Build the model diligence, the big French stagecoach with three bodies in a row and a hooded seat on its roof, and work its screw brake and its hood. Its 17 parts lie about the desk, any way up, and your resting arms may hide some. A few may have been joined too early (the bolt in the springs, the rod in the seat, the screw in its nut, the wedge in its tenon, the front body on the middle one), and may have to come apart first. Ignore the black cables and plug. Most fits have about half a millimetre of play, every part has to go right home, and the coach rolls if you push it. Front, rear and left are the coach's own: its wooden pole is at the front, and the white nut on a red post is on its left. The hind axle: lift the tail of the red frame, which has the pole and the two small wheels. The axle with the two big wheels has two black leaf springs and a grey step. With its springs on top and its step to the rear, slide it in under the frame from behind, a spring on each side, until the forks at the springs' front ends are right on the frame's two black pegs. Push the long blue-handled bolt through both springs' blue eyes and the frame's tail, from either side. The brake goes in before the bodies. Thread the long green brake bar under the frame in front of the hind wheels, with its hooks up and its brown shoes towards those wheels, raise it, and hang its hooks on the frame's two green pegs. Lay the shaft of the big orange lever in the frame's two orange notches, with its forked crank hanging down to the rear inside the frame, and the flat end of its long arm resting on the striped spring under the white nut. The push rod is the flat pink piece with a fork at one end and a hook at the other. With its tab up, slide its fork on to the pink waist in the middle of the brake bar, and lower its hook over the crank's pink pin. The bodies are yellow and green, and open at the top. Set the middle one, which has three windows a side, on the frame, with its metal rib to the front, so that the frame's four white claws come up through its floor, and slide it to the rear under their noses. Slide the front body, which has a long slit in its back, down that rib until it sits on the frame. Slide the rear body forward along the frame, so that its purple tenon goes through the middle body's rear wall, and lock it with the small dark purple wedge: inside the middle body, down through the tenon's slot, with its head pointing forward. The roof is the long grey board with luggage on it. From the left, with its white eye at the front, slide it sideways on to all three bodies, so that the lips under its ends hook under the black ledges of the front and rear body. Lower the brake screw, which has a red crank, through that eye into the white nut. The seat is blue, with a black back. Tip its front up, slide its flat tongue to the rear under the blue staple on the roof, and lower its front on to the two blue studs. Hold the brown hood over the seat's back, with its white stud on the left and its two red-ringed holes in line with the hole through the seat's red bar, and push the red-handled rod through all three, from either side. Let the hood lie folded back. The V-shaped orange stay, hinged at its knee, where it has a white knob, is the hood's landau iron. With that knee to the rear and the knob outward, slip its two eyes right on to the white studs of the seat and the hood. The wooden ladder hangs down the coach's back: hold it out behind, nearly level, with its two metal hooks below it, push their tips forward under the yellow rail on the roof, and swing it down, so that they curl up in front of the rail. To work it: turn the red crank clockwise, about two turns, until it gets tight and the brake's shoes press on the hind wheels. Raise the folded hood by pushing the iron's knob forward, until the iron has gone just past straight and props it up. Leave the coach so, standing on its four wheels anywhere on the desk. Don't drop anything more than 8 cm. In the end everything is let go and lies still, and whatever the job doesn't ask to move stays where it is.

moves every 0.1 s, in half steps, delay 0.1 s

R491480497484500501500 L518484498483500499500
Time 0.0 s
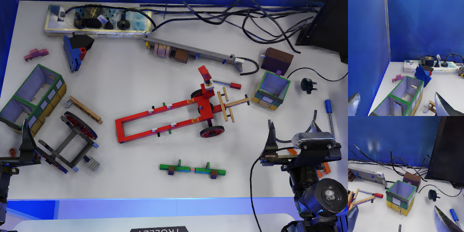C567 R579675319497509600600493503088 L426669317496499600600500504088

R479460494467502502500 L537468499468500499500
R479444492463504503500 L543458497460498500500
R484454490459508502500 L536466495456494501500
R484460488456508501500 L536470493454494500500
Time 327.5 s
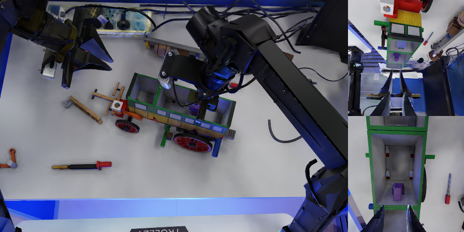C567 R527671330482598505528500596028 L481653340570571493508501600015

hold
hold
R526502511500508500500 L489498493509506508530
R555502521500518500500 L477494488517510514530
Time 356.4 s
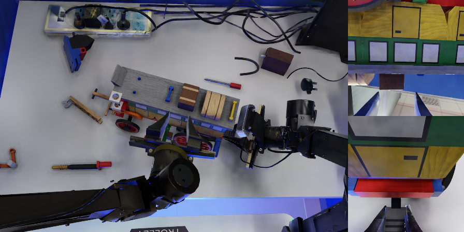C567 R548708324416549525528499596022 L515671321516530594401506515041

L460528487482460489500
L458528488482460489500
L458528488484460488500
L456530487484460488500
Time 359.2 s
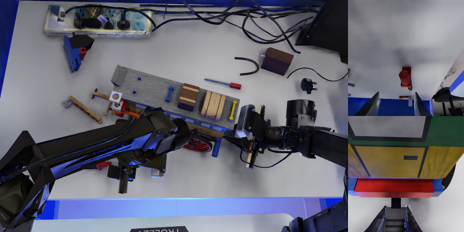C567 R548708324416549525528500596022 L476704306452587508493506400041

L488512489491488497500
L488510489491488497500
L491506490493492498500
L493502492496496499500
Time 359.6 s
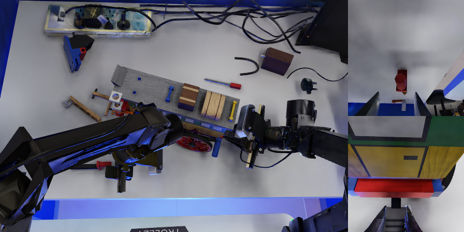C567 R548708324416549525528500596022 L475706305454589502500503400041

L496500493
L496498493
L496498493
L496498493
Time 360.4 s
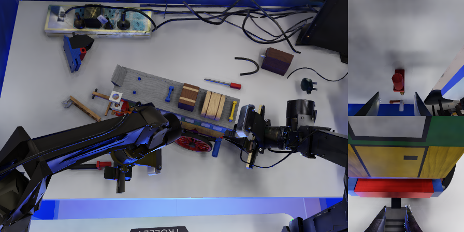C567 R548708324416549525528500596022 L474706304454589501500501400041

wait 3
L494514500
L485526500
L490522501
L494520506
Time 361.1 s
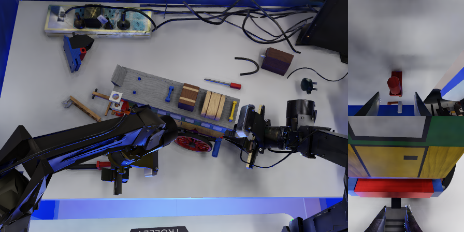C567 R548708324416549525528500596022 L472709303453588499502500400041

L494522506504504499500
L491522505
L495512506
L498510507
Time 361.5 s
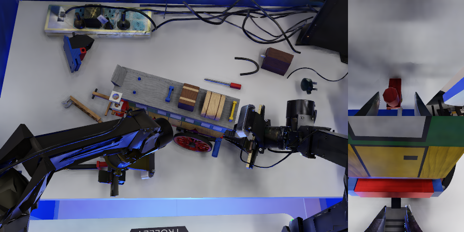C567 R548708324416549525528500596022 L470712303453588500500501400041

L496512508
L494516506
L494516506
L495516504
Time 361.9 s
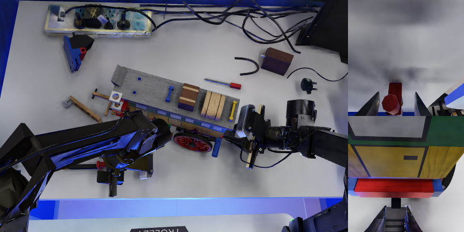C567 R548708324416549525528500596022 L469714303454589501500501400040

L497512505
L499506504
L499504504
L499504504
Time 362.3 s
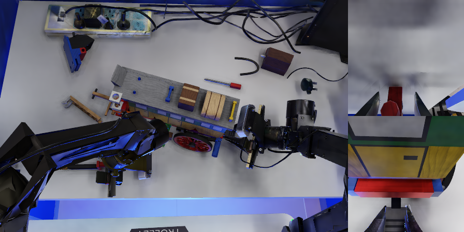C567 R548708324416549525528500596022 L469715303454589501500501400040

L499504504
L499504504
hold
hold
hold
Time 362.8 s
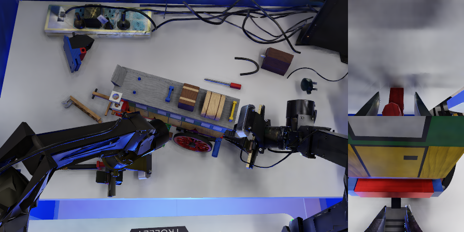C567 R548708324416549525528500596022 L469716304454589502500502400040

hold
L500500500500500500460
L500500500500500500460
L500500500500500500475
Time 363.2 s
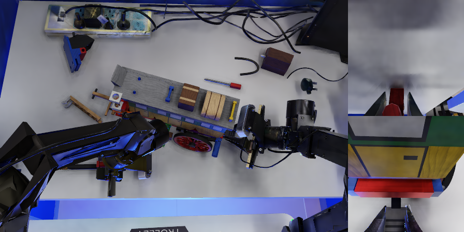C567 R548708324416549525528500596022 L469716304454589502500502400015

L500500500500500500486
L500500500500500500486
L500500500500500500486
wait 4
L500470500
L500440500
L501414497501498489490
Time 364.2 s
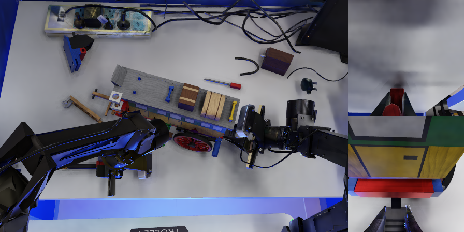C567 R548708324416549525528500596022 L469711305454589502500502400015

L503408495504494478490
L508414498504492467490
L511424503504492461490
L513428508506492458490
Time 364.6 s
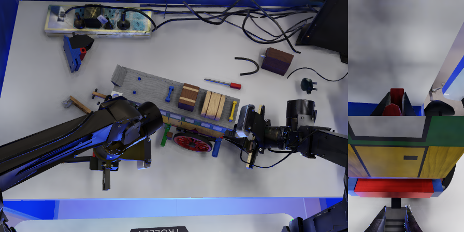C567 R548708324416549525528500596022 L470695305471596505505506400015

L515428514506494458490
L518428517506494458490
L518430517507494456490
L518432517507494456490
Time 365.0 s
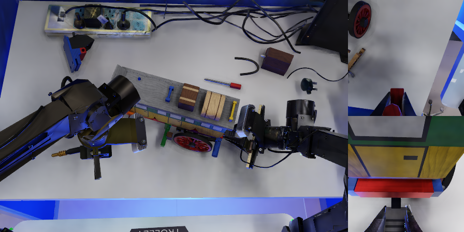C567 R548708324416549525528500596022 L472682309496600508512509401015

L522430523509494455490
L525430526508494453490
L525430528510494453490
L524430528510494453490
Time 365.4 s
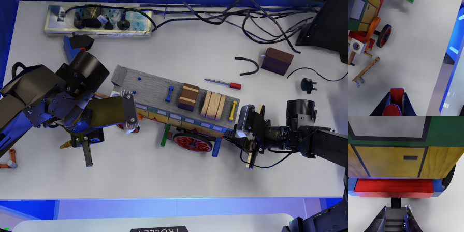C567 R548708324416549525528500596022 L473671313518598513520509402015

L526428530510494453490
L527428531510494453490
L527428531512496450490
L525428534512496450490
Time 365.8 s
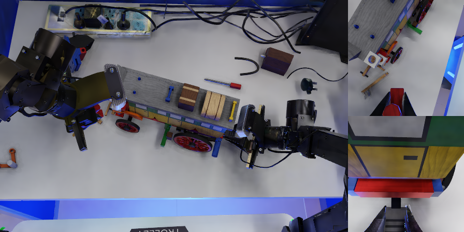C567 R548708324416549525528500596022 L476659319545587520529507405015

L526426536513496450490
L527426538514494452490
L527424538514494452490
L525432540512494450490
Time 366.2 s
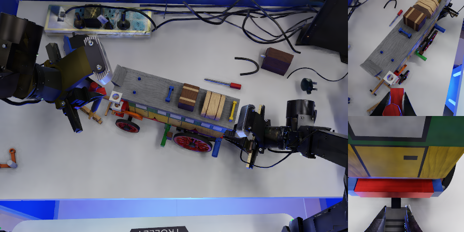C567 R548708324416549525528500596022 L478648326565571529536505407015

L522438543512496450490
L518460532509498463490
L516476518508502479490
L513488508506502486490
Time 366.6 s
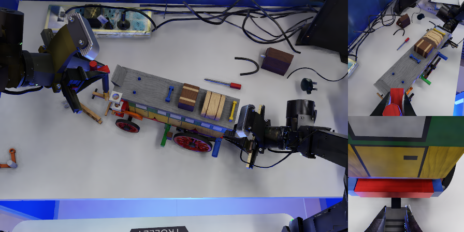C567 R548708324416549525528500596022 L480644332576556534541501409015

L511490509507502487490
L509492510507502487490
L508484506507504489490
L509482501506504492490
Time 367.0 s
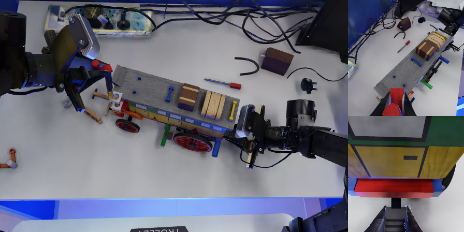C567 R548708324416549525528500596022 L481646334577553535542500409015

L508480500506504492490
L508480500506504494490
L508482500506504494490
L508482498506504494490
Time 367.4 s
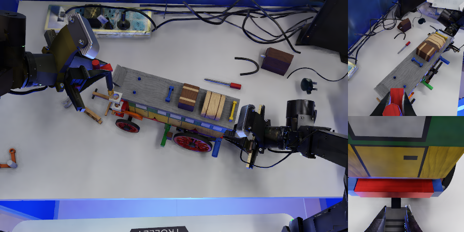C567 R548708324416549525528500596022 L481645334578552535541500409015

L506484498505504494490
L504492499
L502496499
hold
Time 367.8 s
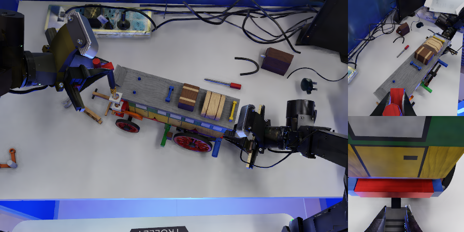C567 R548708324416549525528500596022 L482644334579550535540501408015

hold
L501508502502500499490
L501518502504498499490
L500526500
L500526500
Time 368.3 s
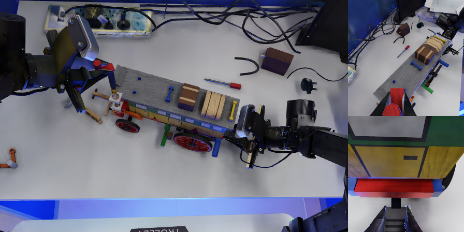C567 R548708324416549525528500596022 L482646334580549536540501408015

L499528503
L499530503
L499528503
L499526503
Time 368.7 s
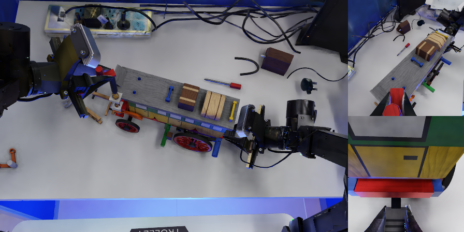C567 R548708324416549525528500596022 L482651334580548536540501408015

L498516501
L498516501
L498516501
L498516501
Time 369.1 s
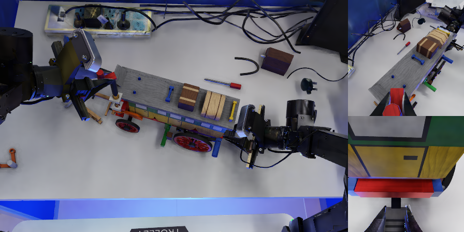C567 R548708324416549525528500596022 L482654334580548536540502409015

L498516501
L498516501
L498516501
L498510501
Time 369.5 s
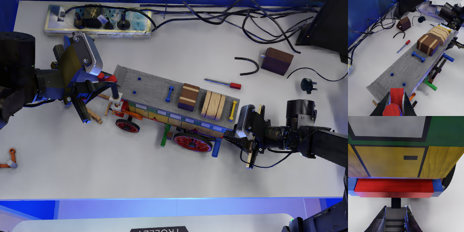C567 R548708324416549525528500596022 L482657334580548536540502409015

L498506501
L498504501
L500504500
L500504500
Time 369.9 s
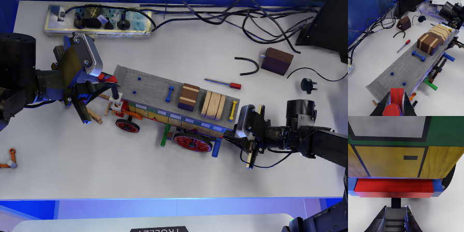C567 R548708324416549525528500596022 L482657334580548536541502409015

hold
hold
L498506501
L498512501
L500516500
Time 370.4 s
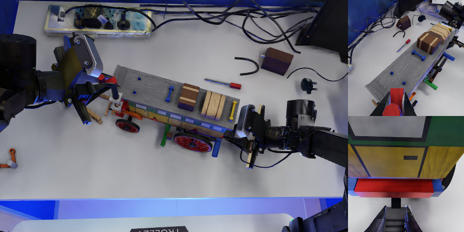C567 R548708324416549525528500596022 L482659334580549536541502409015

L500516500
L498516501
L499516503
L501510502
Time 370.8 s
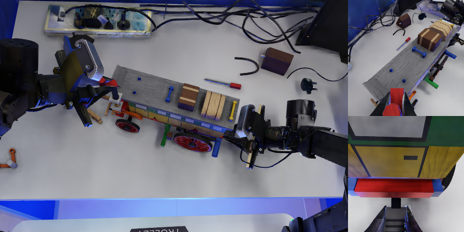C567 R548708324416549525528500596022 L482661334580549536541502409015

L501510502
L501514502
L500512500
L501506502
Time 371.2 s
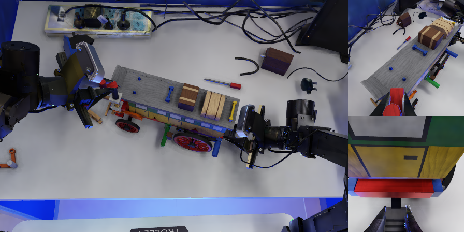C567 R548708324416549525528500596022 L482663334580548537541502409015

L500506500
L500504500
L498504501
L498504501
L500504500
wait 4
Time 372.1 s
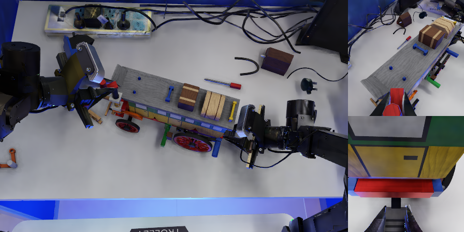C567 R548708324416549525528500596022 L482663334579548537541502409015

hold
L499500498500500500526
L499500498500500500526
L500500500500500500519
hold
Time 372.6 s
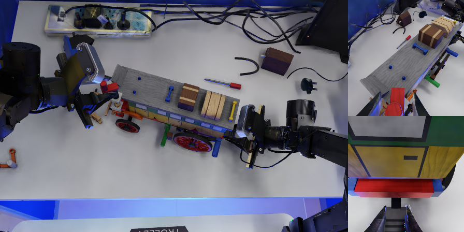C567 R548708324416549525528500596022 L482664334579549536541502409039

hold
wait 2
L486490494
L475484487
L474480485
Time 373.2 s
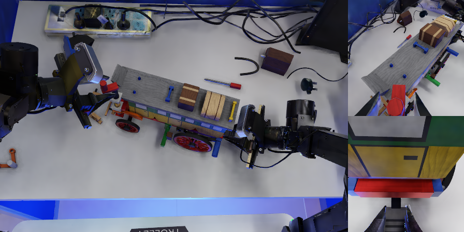C567 R548708324416549525528500596022 L479663333579549537542501409039

L481482485
L484486488
L486486490
L489486491
